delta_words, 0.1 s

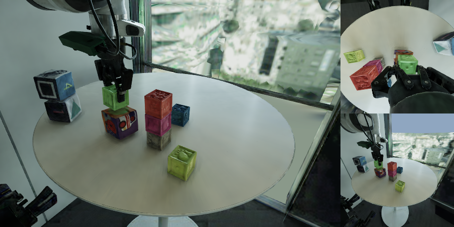R -151 254 546, -2 100 1, -76 -2 65, 50. Camera 386, 2 49 87, 100 -4 0

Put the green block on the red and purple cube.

R right 5 down 5 away 5 cw 1 tipright 1 close 40
